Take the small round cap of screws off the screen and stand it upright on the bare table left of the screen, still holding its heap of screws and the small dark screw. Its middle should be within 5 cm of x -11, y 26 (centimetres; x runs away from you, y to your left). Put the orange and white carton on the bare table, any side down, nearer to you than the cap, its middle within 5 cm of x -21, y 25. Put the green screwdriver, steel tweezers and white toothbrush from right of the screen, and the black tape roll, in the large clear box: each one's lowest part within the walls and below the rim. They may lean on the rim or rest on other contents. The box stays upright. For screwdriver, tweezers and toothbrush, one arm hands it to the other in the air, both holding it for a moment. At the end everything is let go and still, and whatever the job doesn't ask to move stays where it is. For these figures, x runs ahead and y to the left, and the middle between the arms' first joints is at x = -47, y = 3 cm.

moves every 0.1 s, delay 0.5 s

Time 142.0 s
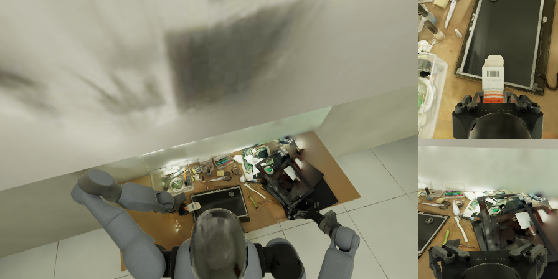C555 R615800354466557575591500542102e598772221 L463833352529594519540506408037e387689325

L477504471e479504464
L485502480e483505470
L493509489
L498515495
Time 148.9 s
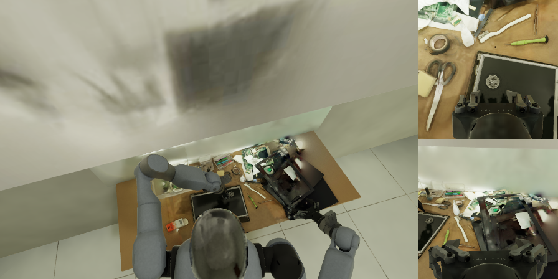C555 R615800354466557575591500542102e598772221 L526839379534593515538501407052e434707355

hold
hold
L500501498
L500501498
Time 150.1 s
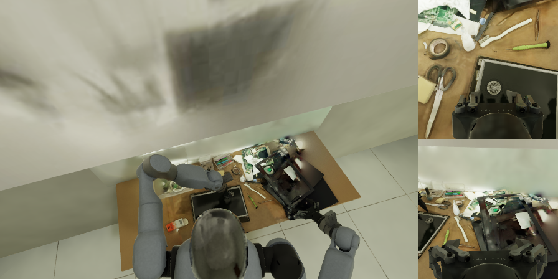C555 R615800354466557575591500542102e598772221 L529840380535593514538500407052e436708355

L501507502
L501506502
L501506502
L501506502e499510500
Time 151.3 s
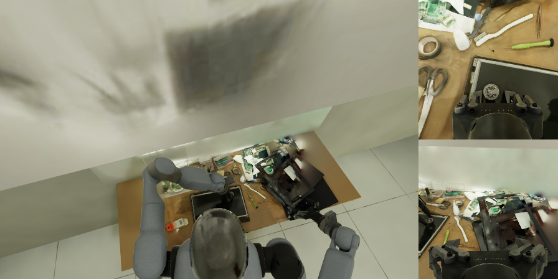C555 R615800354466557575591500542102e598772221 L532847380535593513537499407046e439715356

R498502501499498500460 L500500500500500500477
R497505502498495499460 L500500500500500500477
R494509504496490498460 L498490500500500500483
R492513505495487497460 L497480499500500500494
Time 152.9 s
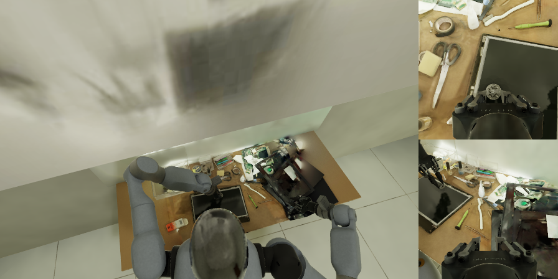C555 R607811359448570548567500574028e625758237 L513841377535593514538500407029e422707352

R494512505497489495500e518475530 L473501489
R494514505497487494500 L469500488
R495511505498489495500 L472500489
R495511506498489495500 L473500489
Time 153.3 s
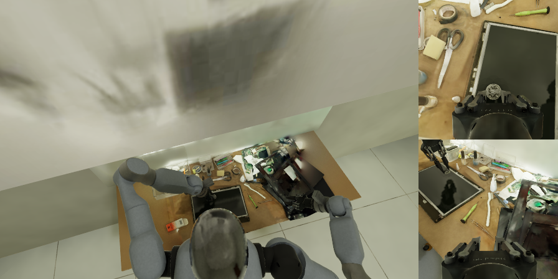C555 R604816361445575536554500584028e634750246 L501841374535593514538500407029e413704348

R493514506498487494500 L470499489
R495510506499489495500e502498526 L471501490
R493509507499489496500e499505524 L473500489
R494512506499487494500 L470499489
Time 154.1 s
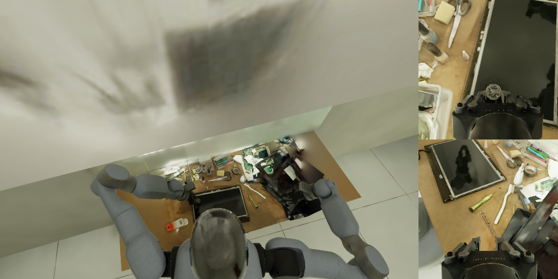C555 R599826365449585511521500598028e642743270 L476841368535592514537500407029e396699336

R493509506500490496500 L475499491
R494511505500489495500 L476499491
R492509505501490496500 L475500491e483502477
R494506504501493498500e500494514 L483500494e487504482
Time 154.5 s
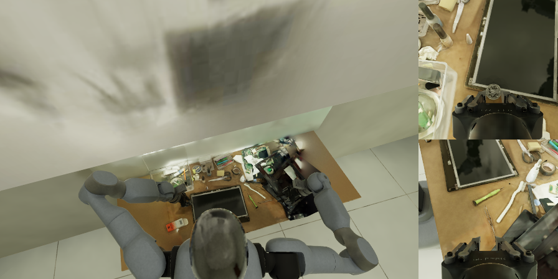C555 R596831368454589502503500600028e639748279 L463841364535593514537500407029e387699328

R496506503500494498500e502490514 L488503496
R499506503500494497500 L491505497
R498505503501495497500 L489506497
R497504502500496498500 L491506496
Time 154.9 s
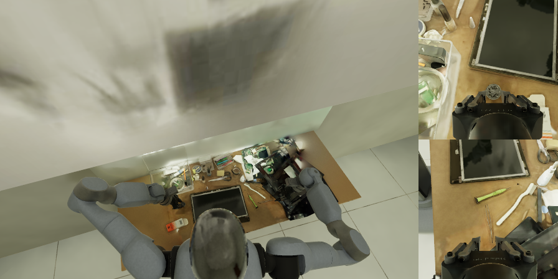C555 R594835369460591496491500600028e638750286 L454841362535593514537500407029e382697322

R497504501500496499500e501493509 L493505497
R497503502500497499500e502490509 L494504497
R501503501500497498500 L494504497
R500502502501497498500 L494504497
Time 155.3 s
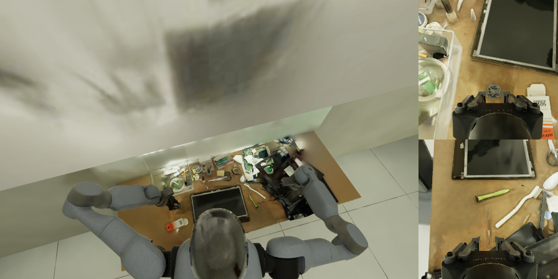C555 R592837371464593494481500598028e637749291 L449842361535593514537500407029e378699317

R499503502 L494504497
R498502501 L496503497
Re502493505 L498503497
Re502492505 L499502498
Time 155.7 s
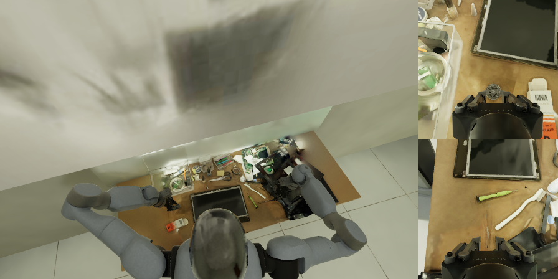C555 R591838371465593492477500597028e637748293 L447843360535593514537500407029e378699316

R502500500
hold
hold
hold
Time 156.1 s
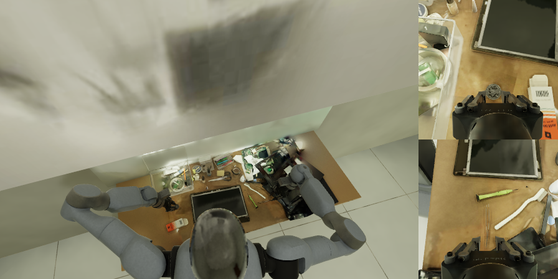C555 R591839372467594492475500597028e637748294 L445844360535593514537500407029e377699316

R498506499500500500495 L500503499
R496512498500501500495 L500506499
R497511497 L500505500
R497510497 L500503501
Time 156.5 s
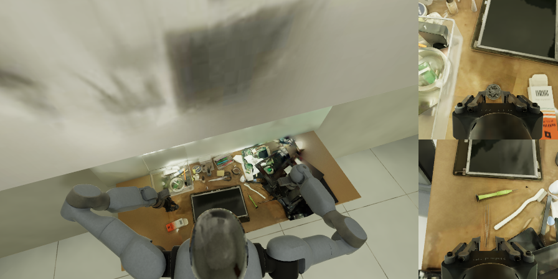C555 R591839372467594492475500597028e637746295 L445844360535593514538499407029e377700316

R498509499e500496504 L501503502
R497509498499501500500e501495504 L502503502
R499507498 L501502502
R500505500 L501501502
R499506499 L501502502
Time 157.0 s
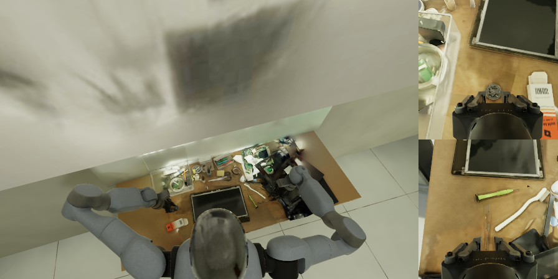C555 R590843372467594492476499597023e637747295 L444846359535593513538499407029e377701317

R498506499500501500500 L502502502
R498507498 L501502502
R498505498 L501500502
R499503499 L501500502
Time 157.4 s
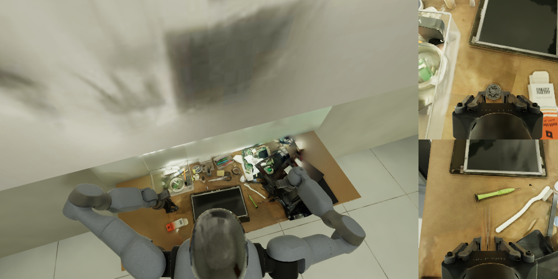C555 R589845371467594492476500597023e637746296 L444847359535593513538499407029e378701317

Re502495502 L502499502
Re502495502 L502499501
hold
hold
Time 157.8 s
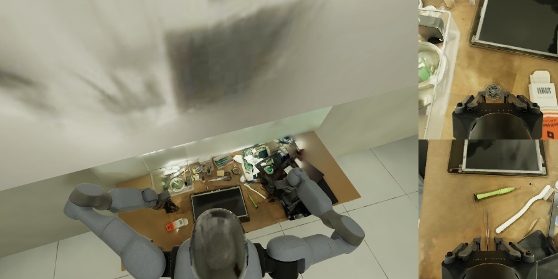C555 R588847371466594492477500597023e637747296 L444848359535593513538499407029e378702318

hold
hold
R501500500500500499477 L500500500501500501514
R500500500500500500477 L500500500501500501513
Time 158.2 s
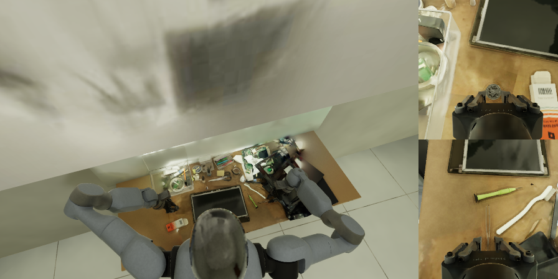C555 R588848371466594492477500597023e637746297 L445848359535593513538499407029e378702318

R500500500500500500486 L501500499500501500510
hold
hold
hold
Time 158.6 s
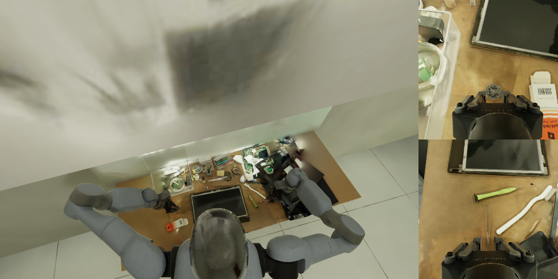C555 R588848371467594492478500597014e637746297 L445848359535593514538500407031e378702318

hold
R498484500 L499491500
R497469500 L499481500
R484469501501499501497 L505476500
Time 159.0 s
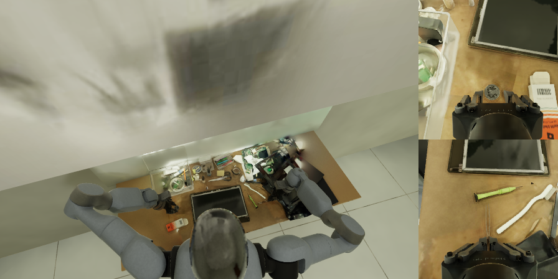C555 R588848370467594492477500597004e637745297 L445848359535593514537500407041e378701318

R471477501501499502497 L509476499499500499500
R463482498 L512476499e493495486
R476488499 L507486499e494499489
R475492500500499502497 L514490501500502498500
R469495499 L520489503
R459493498499500503497e493504513 L525486505500503499500
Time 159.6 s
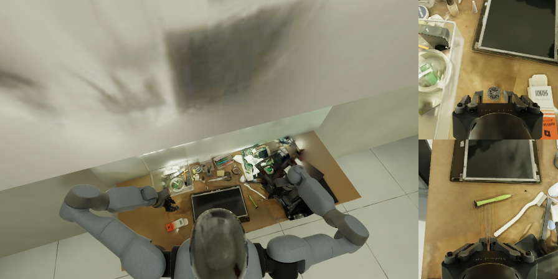C555 R585839371467594492478500598004e638743296 L446841360534593514537500407041e377698315

R471495498e496500511 L518490503
R473496499 L517491503501502499500
R467495499 L521490503
R459494498500499502497 L526488504500503498500
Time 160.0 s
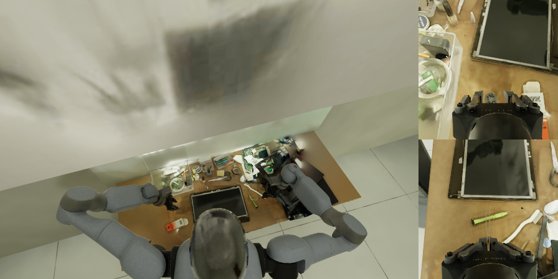C555 R573835371465593492479500598004e637744299 L451835360536592513536499407041e376697313

R472496498 L519492502500503499500
R472496499 L517494502
R467495499500500502497 L521492502500502499500
R459493498500499503497e488505516 L526489503500503498500
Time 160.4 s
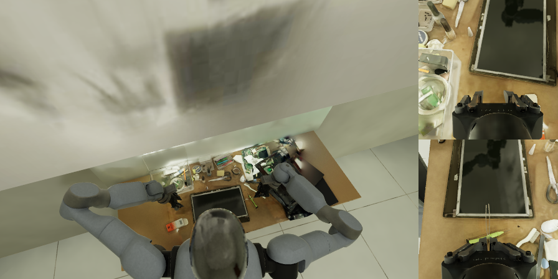C555 R563833371464593492479501598004e635745302 L457831362537592513534500406041e378695316

R473496498e493500513 L517493501
R472495498 L517493502500502499500
R467495498500500501497 L521491502500503499500
R459493498 L525489504501503499500
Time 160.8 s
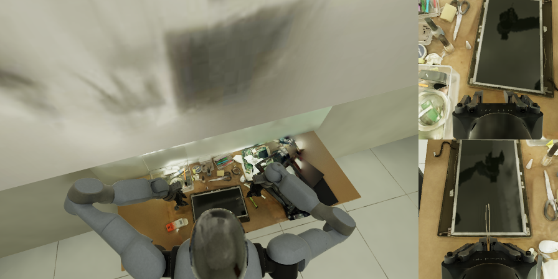C555 R551831371462592492480500598004e632748306 L465828364538592512531500405041e381694320

R472496499500499502497 L517493503
R472495499 L517493501500502499500e512492511
R468495498499500502497 L521491502e515491513
R460494498 L523489505500503500500
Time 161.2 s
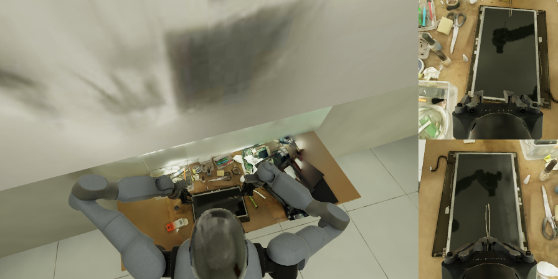C555 R537829371460591492480500598004e628750312 L474824365540591511527500404041e385693324

R473496499e488501514 L516492504
R473496500e488500514 L516496505500502499500
R471496500500500501497 L519498505
R466495498 L521499504500501499500
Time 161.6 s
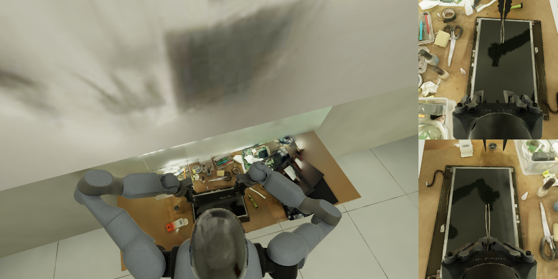C555 R527828371459591491480500598004e623753317 L481821366541591510526500403041e389691328

R473497499500500502497 L518499504501502499500e516495512
R485498500 L509500502e513492508
R495500500 L505506502
Re501494504 L504511502
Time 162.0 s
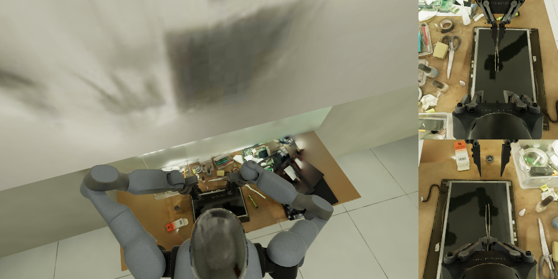C555 R512826371457590491479500598004e617755323 L490818367542590509522499403041e395689333

Re501493504 L506512501
L506509501
L505507502
L504506501
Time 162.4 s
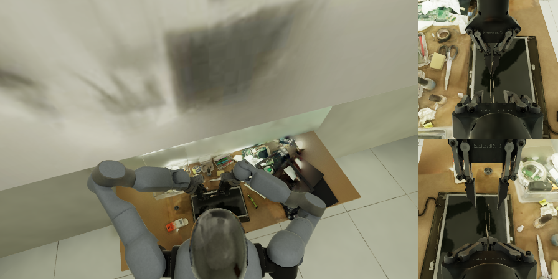C555 R506825371456589491479500598004e613757326 L495818368543590509520500402041e400688337

L504505501e508500505
L504505500e508499506
L502506500
L502505501
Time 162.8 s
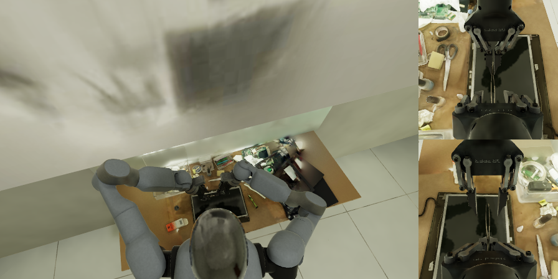C555 R506825371455589491480500598004e613755327 L496822369543590509520500402041e402690339

Re501494503 L501503500
Re501494503
hold
hold
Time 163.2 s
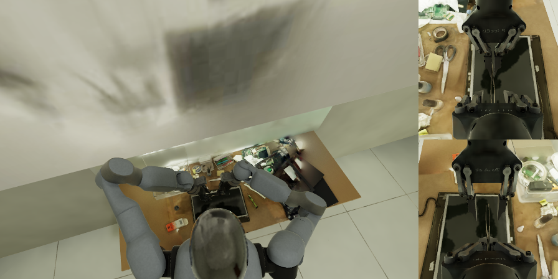C555 R506825371455589491480500598004e613755327 L498824369543590509520500402041e405691341

hold
hold
L500501499499500500460
L500501499499500500460
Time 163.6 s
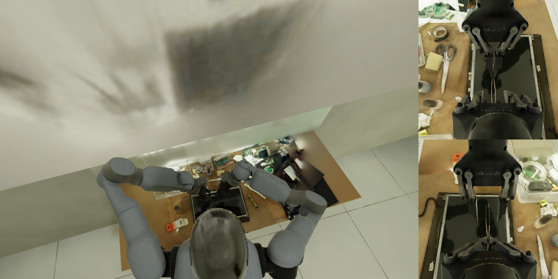C555 R506825371455589491479500598004e613754328 L498825369543590509520500402041e406691342

L500500500500500500470
L501500500500500500490
L501500500500500500493
L500500499500500500493
L500500499500500500493
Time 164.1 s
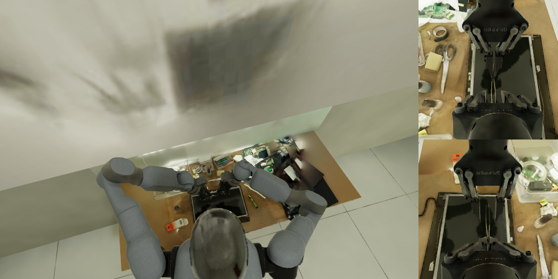C555 R506825371455589491480500598004e613754328 L498825369543590509521500402020e406691342

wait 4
R500499500500500500524
R500499500500500500524
R500500500500500500519
R500500500500500500506
hold
hold
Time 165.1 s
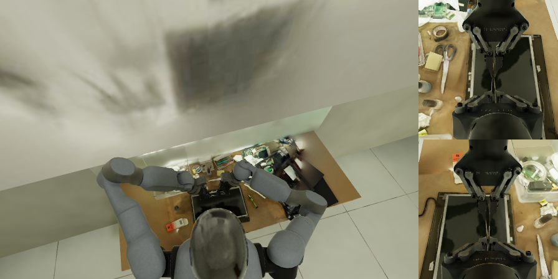C555 R506825371455589491480500598005e613754328 L498825369543590509521500402007e406691342

hold
R509490501500502500500 L492500499
R519481502500504500500 L484500498
R528488501500511500500 L473501500
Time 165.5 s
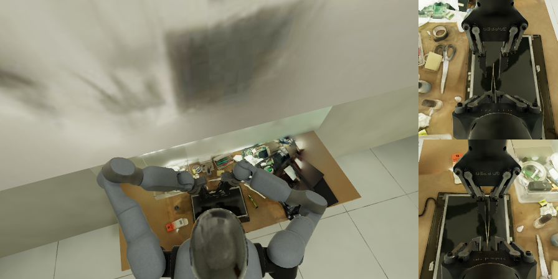C555 R506825371455589491480500598026e614754327 L499825369543590509521500402007e405691341

R531500498500517500500 L469501502500499499493
R532510492500519500500 L466502510501497499493e474505480
R536512494501519499500 L466502515501497499493e475508481
R525508496501510498500 L479501512
R522508494499510499500e514480489 L480501515501498499493
R524508496500515500500e516479484 L474502517501498498493
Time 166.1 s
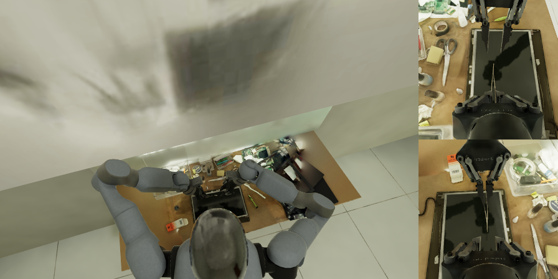C555 R514821371453588497495501600026e622748322 L490825369544590509521499402007e400691337

R522508496500511499500 L477503515501497499493
R520508494500511499500 L478502516501497499493
R524508496500516500500 L474501518500498499493
R520508493499511500500 L476502515
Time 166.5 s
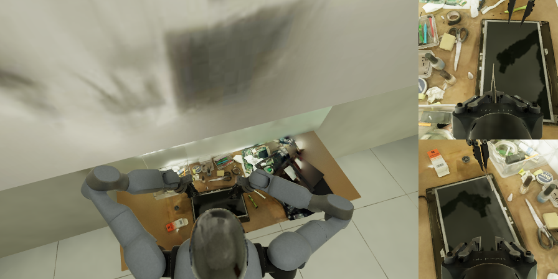C555 R524824369454588507516500599026e632735316 L481826373545589510523499403007e392693332

R519508493499510500500 L477502516501497499493e489509490
R524509496500515500500 L474501518501497498493e486512488
R520508495500511500500 L478502516501497499493
R518507494500511500500e507490487 L480501516502498499493
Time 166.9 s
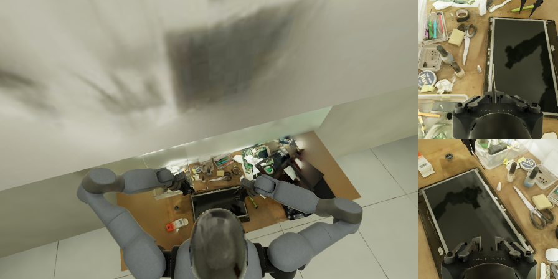C555 R533827369456588516533499594026e636731310 L473826378547588512526499403007e389694329

R524507496500516500500e508489484 L475501517501498498493
R520507495500511500500 L477502514
R519508494500511500500 L476503515501497500493
R524510495500516500500 L474503516501498499493
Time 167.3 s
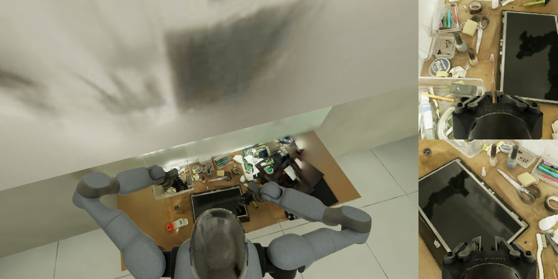C555 R542831367460589523550500587026e640730302 L463828384547587514530499405007e385696326

R519508494499511500500 L477503514
R516506495499509500500 L479503513501498500493e495509495
R517505497500511500500 L481502512500498499493e494510495
R519507496500511500500 L478502514501497499493
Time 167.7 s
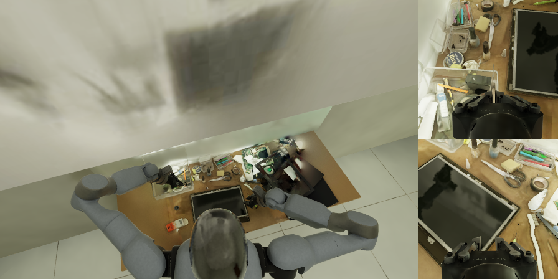C555 R550833366464588530564500577026e643727296 L456828390549586516532499405007e383698324

R511505496500507500500 L486500511
R510504496500506500500 L489502507
R509504496500506501500 L491504506
R510504496500506500500 L491504507500499500493
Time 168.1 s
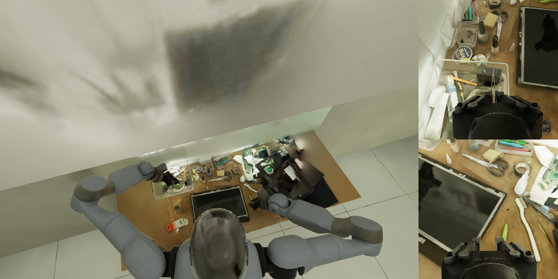C555 R559836364471589536578500562026e644726290 L447829395550585517535499406007e382700323

R508504497499505500500 L494503506
R505503497499503500500 L495502505
R506503499500503500500 L496502504
R506503499500504500500 L496502504
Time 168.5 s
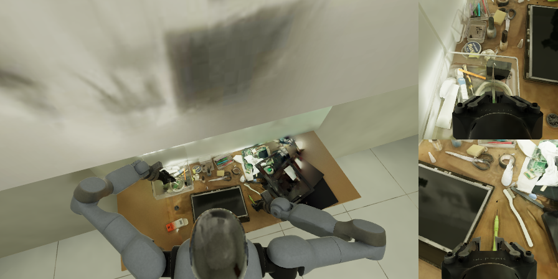C555 R563838364474588539583500555026e645725288 L443830398550584519536500407007e381702322

R507503498500504500500 L496502504501499499493
R506502498500503500500e500495501 L497502504
R504502498e500496502 L497501503
L498499503
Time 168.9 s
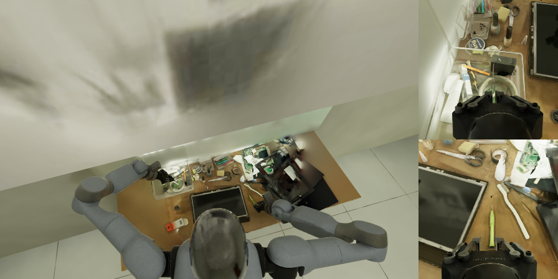C555 R566839363476588541587500549026e645724286 L440831400550584519537499407007e382704323

L500499502
hold
hold
hold
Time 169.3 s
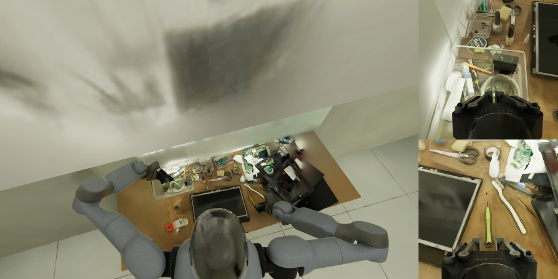C555 R568840362478588541589501546026e645723286 L439832400551584520538499407007e382704323

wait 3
R499506503 L500506500
R497511506 L500512500
R498510504500499499500 L500510499
R499509502 L500508500
R499509503 L500508502
R498509503499499500500 L500509500
R498507503 L499507500
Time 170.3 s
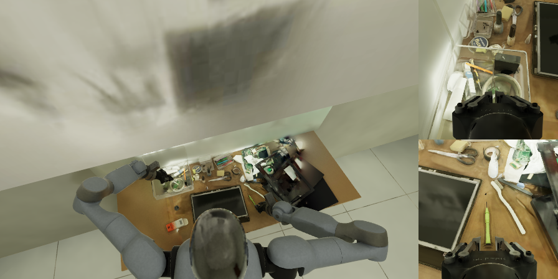C555 R567841364478588542589500546026e645724288 L439834401551584520538500407007e382705324

R499507502 L500506501
R499506502 L500506501
R498507502 L500505501
R498506502500499500500 L500505501
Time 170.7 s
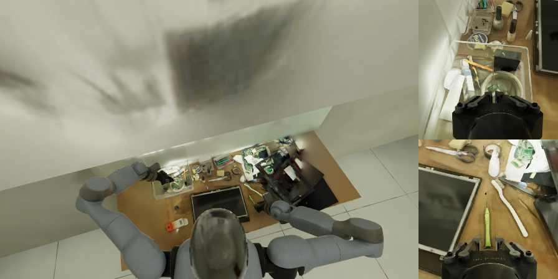C555 R567844365478588542589500546026e644726290 L439837401551584520538500407007e383707325

R498505500 L500503501
R499503499
hold
hold
